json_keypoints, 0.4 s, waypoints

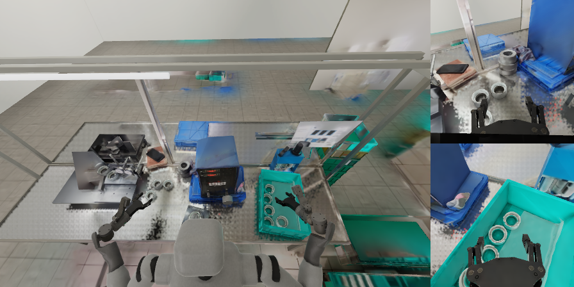R 360 -437 201, 76 31 -57, 38 -93 0, 72. L 367 404 191, 85 -46 -26, -48 -87 -1, 72. Camera -51 -53 1168, 66 2 -75, 0 -100 -2
{"right": {"points": [268.9, -473.6, 269.2, 343.0, -393.8, 200.8, 377.9, -479.3, 201.1]}, "left": {"points": [265.4, 459.9, 222.4, 344.5, 363.8, 190.0, 389.2, 444.6, 191.3]}}

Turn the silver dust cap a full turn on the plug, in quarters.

{"left": {"points": [322.9, 354.7, 218.7, 348.0, 232.9, 186.2, 425.2, 283.6, 187.3]}}
